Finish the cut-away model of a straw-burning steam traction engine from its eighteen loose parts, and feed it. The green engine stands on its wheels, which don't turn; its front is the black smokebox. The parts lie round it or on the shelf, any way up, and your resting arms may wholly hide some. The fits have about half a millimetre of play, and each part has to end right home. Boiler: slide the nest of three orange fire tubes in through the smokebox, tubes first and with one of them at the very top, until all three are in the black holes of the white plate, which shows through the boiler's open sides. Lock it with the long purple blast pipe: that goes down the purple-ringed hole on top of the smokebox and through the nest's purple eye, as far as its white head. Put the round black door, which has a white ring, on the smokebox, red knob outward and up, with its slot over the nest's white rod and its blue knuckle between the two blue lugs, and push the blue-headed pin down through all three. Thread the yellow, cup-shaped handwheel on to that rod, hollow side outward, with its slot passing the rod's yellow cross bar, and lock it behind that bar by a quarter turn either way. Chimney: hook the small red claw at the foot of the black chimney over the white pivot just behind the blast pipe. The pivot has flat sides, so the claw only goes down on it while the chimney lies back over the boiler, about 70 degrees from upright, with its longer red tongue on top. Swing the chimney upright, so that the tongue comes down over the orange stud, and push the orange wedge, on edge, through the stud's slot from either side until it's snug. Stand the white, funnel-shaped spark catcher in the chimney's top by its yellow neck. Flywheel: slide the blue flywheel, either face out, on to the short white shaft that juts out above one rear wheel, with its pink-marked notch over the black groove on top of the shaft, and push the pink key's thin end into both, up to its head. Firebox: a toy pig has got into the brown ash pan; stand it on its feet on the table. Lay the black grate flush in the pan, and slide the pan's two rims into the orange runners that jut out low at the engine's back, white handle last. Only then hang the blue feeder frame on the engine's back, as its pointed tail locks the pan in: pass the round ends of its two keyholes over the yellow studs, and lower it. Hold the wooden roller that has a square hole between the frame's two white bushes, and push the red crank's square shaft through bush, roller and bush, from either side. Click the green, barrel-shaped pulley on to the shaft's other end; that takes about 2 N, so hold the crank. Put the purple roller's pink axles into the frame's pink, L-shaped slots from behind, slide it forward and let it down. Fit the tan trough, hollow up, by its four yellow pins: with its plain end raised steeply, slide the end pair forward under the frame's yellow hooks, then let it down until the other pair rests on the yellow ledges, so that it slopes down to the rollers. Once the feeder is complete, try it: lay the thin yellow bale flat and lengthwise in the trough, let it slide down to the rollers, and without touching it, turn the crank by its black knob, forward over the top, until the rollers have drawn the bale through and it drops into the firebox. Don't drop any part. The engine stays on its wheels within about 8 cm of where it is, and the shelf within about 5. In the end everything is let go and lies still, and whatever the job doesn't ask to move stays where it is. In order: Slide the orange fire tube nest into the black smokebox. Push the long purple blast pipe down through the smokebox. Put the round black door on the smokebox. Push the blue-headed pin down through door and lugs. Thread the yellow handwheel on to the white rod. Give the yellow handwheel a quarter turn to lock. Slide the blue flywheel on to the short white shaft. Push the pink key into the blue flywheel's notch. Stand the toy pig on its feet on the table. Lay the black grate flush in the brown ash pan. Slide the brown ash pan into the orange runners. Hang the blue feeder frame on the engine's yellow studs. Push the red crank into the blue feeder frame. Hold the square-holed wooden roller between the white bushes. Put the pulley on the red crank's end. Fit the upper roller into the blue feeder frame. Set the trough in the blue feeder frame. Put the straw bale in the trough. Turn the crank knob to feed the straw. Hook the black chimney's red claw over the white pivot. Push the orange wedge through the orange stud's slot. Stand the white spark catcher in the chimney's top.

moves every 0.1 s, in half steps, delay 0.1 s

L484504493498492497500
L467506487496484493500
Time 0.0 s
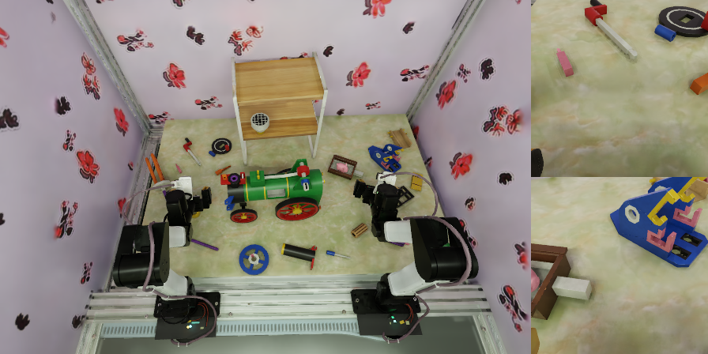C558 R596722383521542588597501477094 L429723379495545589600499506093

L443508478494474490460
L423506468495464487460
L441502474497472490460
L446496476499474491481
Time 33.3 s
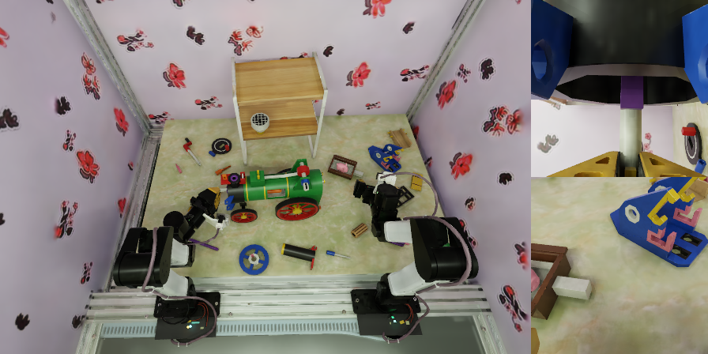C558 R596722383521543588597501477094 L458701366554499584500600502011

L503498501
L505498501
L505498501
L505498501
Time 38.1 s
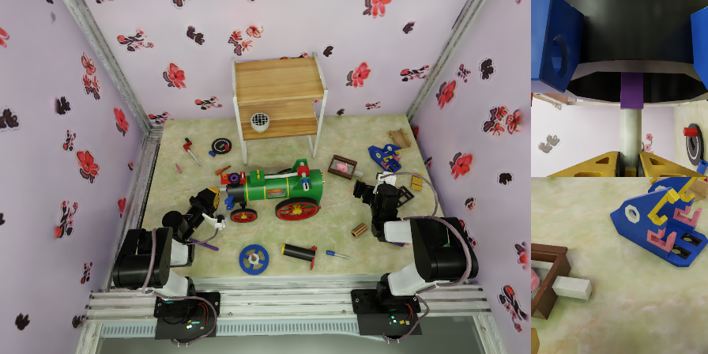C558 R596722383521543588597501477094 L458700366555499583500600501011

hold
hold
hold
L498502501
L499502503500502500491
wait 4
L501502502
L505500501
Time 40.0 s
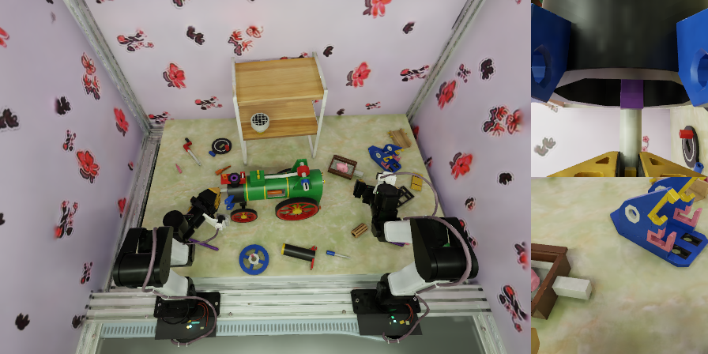C558 R596722383521543588597501477094 L459701366556500583500600500011

L502496503
L499496503
L501496502
hold
L503498501
hold
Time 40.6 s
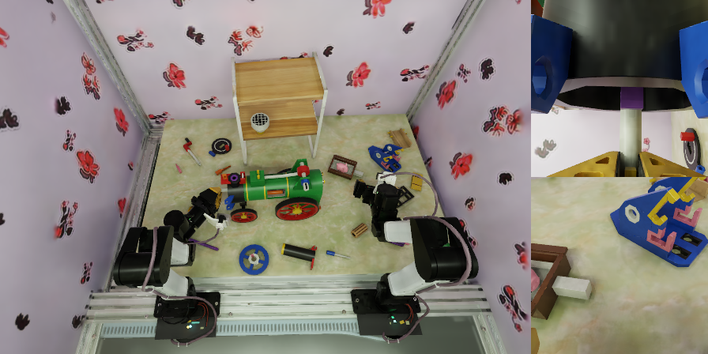C558 R596722383521543588597501477094 L460701366556499583500600501011

hold
L501500502
L501500502
L503500501
hold
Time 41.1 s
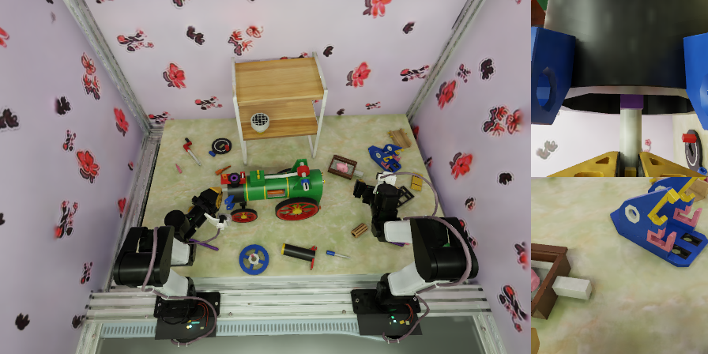C558 R596722383521543588597501477094 L460701366556499583500600502011

hold
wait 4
L500502500
hold
L502502499
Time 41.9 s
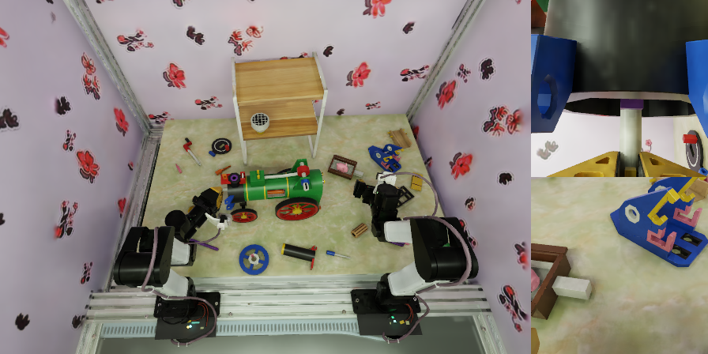C558 R596722383521543588597501477094 L461701366556499583500600502011

hold
hold
hold
L501502497
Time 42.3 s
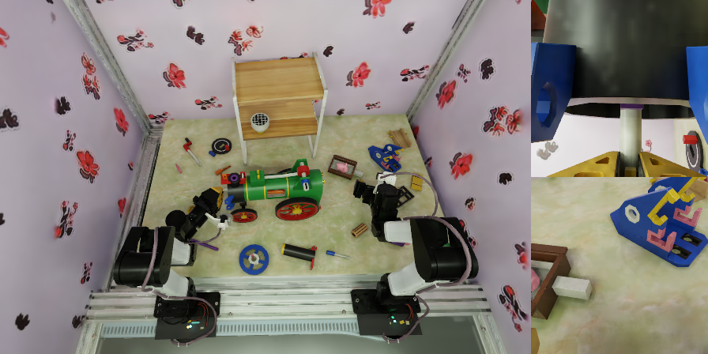C558 R596722383521543588597501477094 L461701366556499583500600502011

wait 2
L501502497
L501502497
L502502496
hold
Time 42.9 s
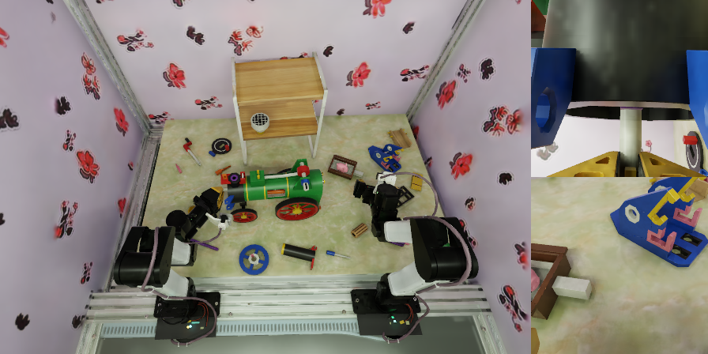C558 R596722383521543588597501477094 L461701366556499583500600502011

L502502496
hold
hold
L501502497
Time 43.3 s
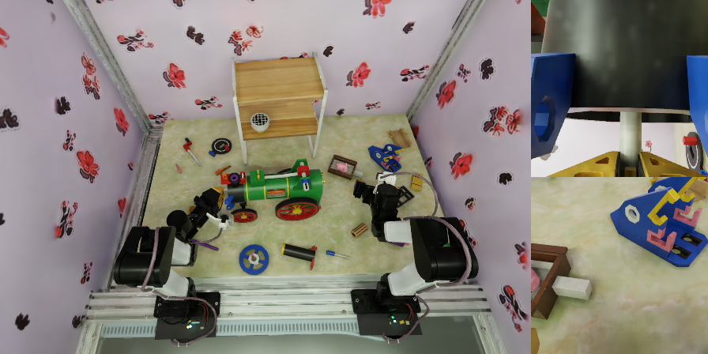C558 R596722383521543588597501477094 L462701366556499583500600502011

L502502496
L503502498
L503502498
L506502499
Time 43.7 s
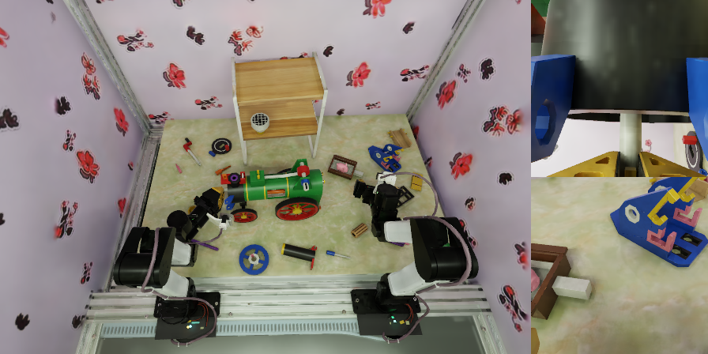C558 R596722383521543588597501477094 L462701366556499583500600502011

L508502498
L511502498
L511500498
L512502500
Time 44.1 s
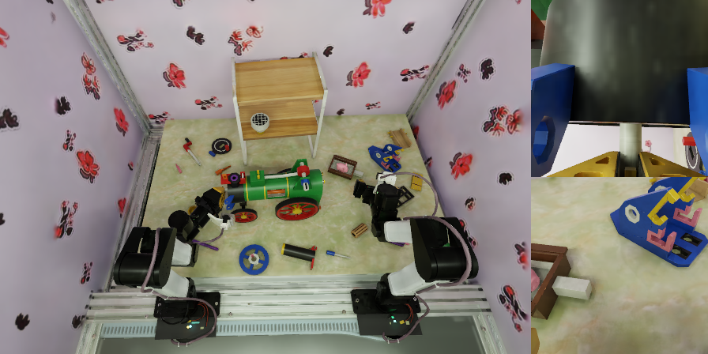C558 R596722383521543588597501477094 L463701366555499583500600501011

L512502500
L511500498
L509502499
L507502500
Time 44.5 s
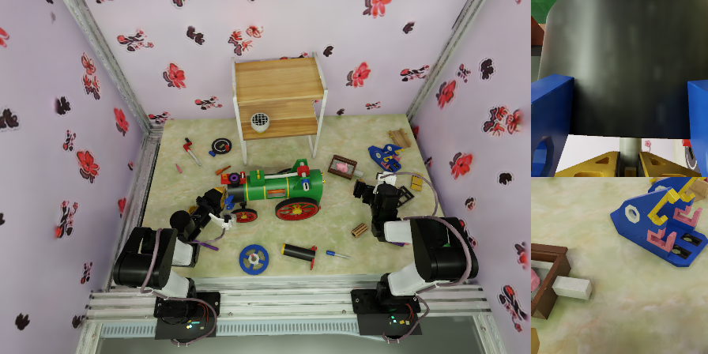C558 R596722383521543588597501477094 L464701366555499584500600501011

L506500499
L504500500
L504500500
L504500500
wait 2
L502500499500502500514
L500500500500500500514
L497502495500504500512
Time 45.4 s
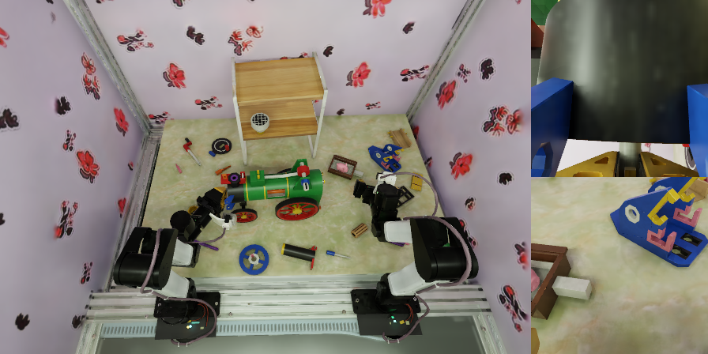C558 R596722383521543588597501477094 L464701366555499584500600501023

L496500489500506500500
L489500481500508500500
L482502473500510500500
L472502472498506501500
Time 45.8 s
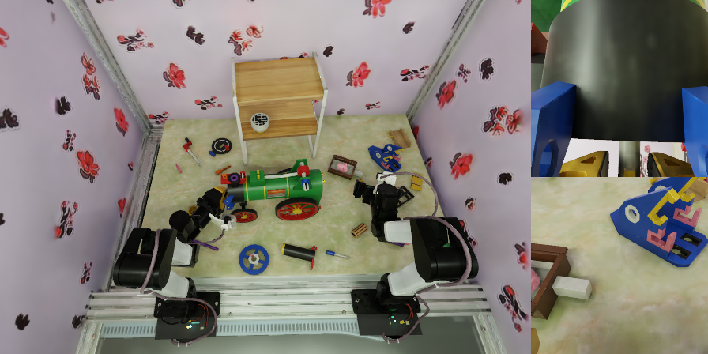C558 R596722383521543588597501477094 L463700365558499582500600501023

L471504475498502501500
L473502479
L478508483497498499500
L479512484
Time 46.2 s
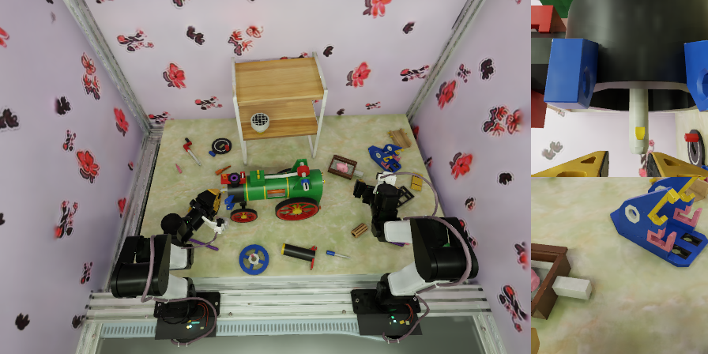C558 R596722383521543588597501477094 L458700362557499582499600502023

L482510485
L478506487497496499500
L480504486
L483504487
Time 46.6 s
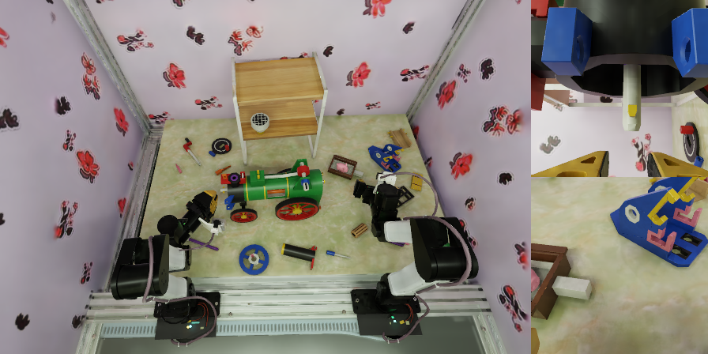C558 R596722383521543588597501477094 L456700362556499583499600502023

L488508488
L492510491
L495510491
L495510491
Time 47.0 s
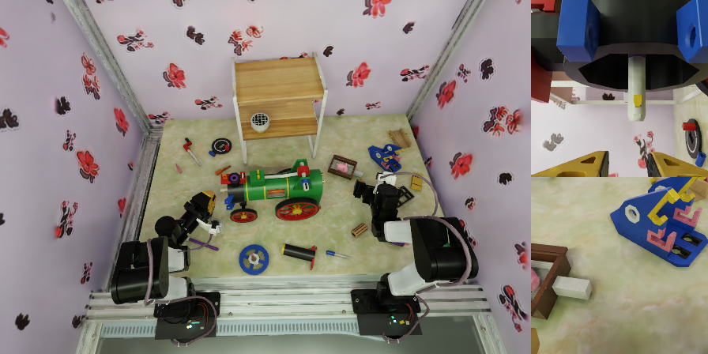C558 R596722383521543588597501477094 L455700361556499583499600502023

L496510493
L494510494
L495506496
L496504498
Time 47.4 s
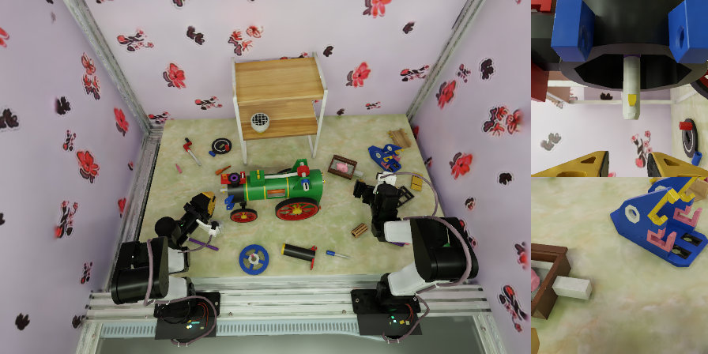C558 R596722383521543588597501477094 L454701361556499583499600501023

hold
hold
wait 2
L497516502486496492500
L491534505471494487500
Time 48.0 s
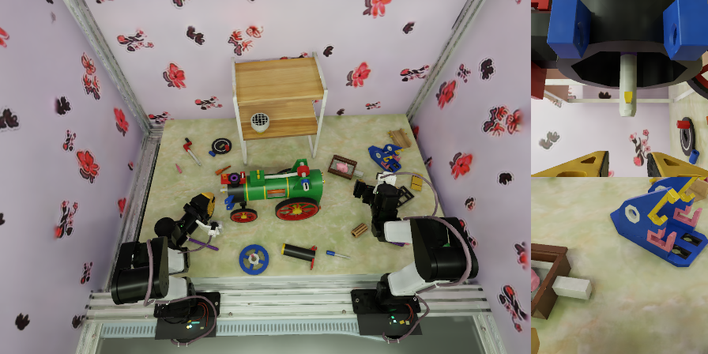C558 R596722383521543588597501477094 L454701360556500583500600500023

L487532510464492482500
L480522514462488478500
L477512520462486476500
L475506524464486475500
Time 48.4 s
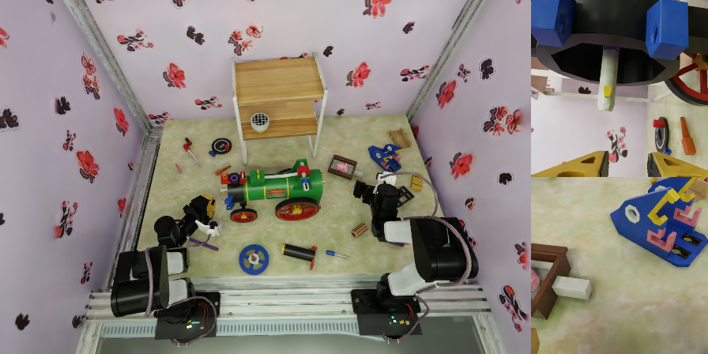C558 R596722383521543588597501477094 L453704360555508583508599485023

L475508524464484475515
L474508522462484476515
L474506522464484475509
L474502522464482475500
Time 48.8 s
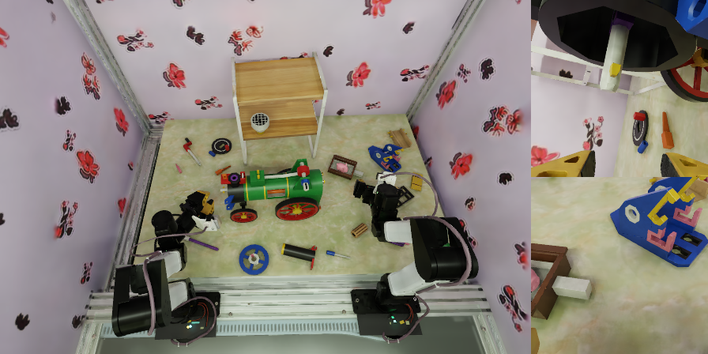C558 R596722383521543588597501477094 L451705362552515584520594471038

L474506520464482475500
L475504517464482475500
L472502516467480475500
L472500516467480475500
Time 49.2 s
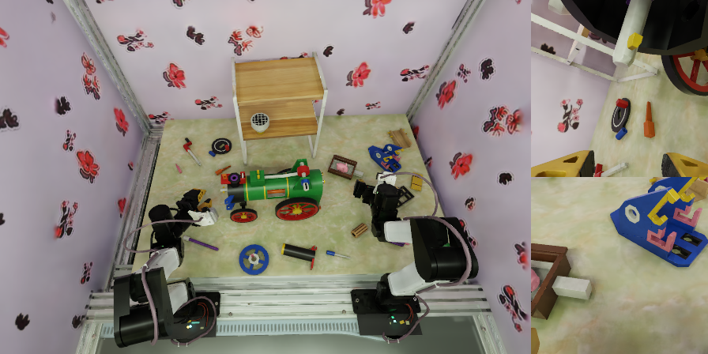C558 R596722383521543588597501477094 L448706363548524584533585458038

L473500513468480477500
L473498513468480477500
L474498511468480477500
L476498510468480477500
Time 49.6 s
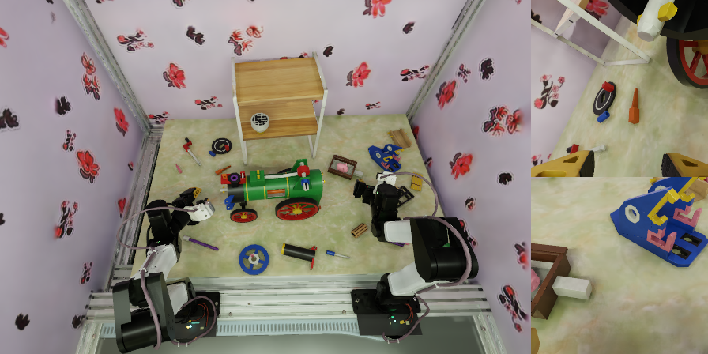C558 R596722383521543588597501477094 L445707364545531584545573449038

L477498509468480477500
L476496507469480479500
L476496507469480479500
L475496505471478478500
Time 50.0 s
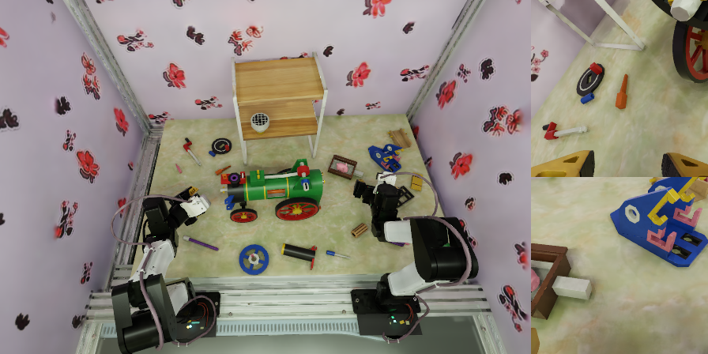C558 R596722383521543588597501477094 L442708364542540582557559442038

L477496504471478478500
L476498503469478479500
L476498503469478479500
L478498502470478481500
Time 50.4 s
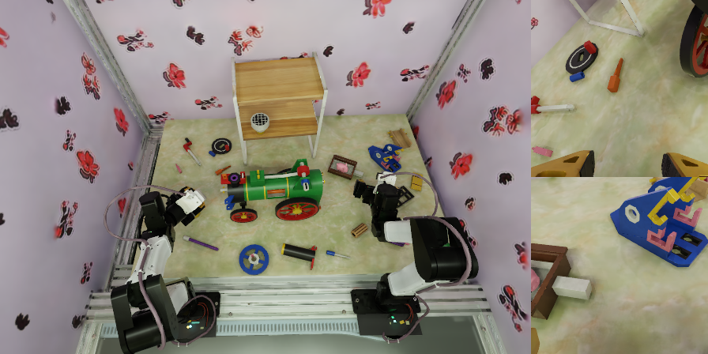C558 R596722383521543588597501477094 L439708364539547579568544441038

L479504501469478479500
L479506501467478480500
L477508500467476480500
L478508499467476480500
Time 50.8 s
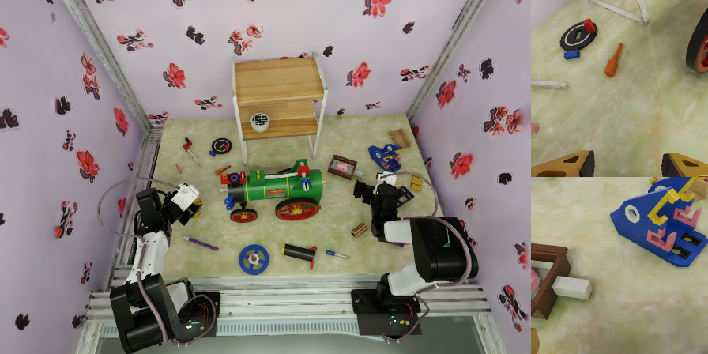C558 R596722383521543588597501477094 L437709364536554576577529443038

L479508496467476480500
L479508496467476480500
L479508496467476480500
L479508496467476483500
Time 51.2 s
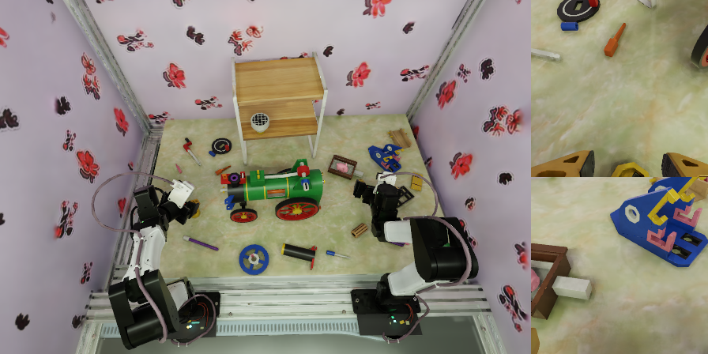C558 R596722383521543588597501477094 L434710363534561571585513448038

L480510493467474483500
L480508493467474483500
L479510492467474483500
L480510493467474483500
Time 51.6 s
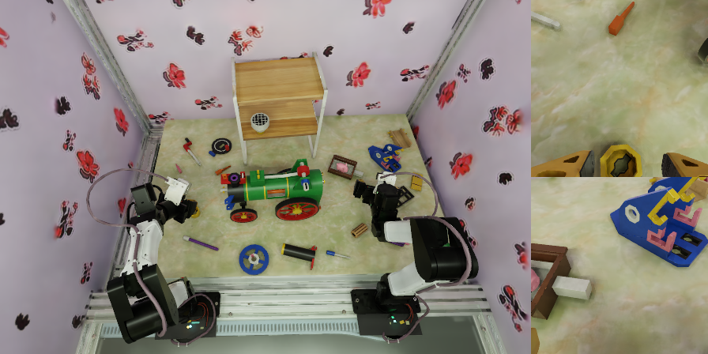C558 R596722383521543588597501477094 L432712361532568566591498458038

L485506495477482488500
L487506494477482488500
L486506492474480487500
L486502496478482490500
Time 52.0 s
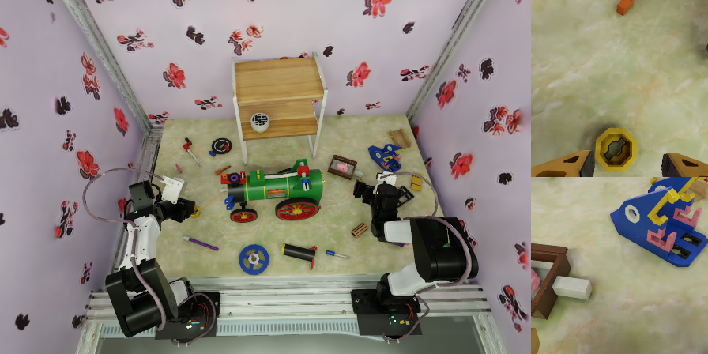C558 R596722383521543588597501477094 L430713360532573560593487467038

L490500499485488495500
L493498500490494499500
L494498501493496500500
L493496504
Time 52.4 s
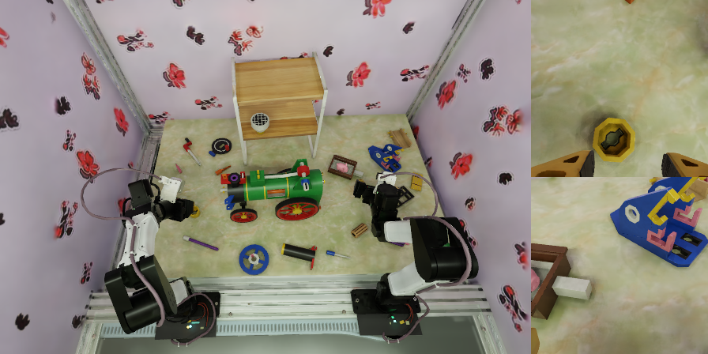C558 R596722383521543588597501477094 L430714359531575558594483471038

L494496506
L494496506
hold
hold
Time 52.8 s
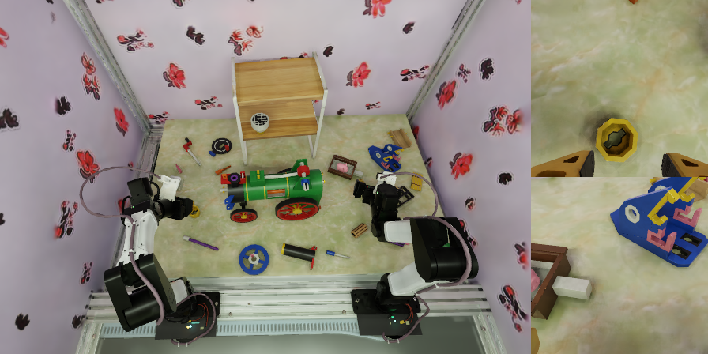C558 R596722383521543588597501477094 L429713360530576557595483473038

L495504496492494495500
L493506492485486490500
L489508490477480488500
L490510487474478487500
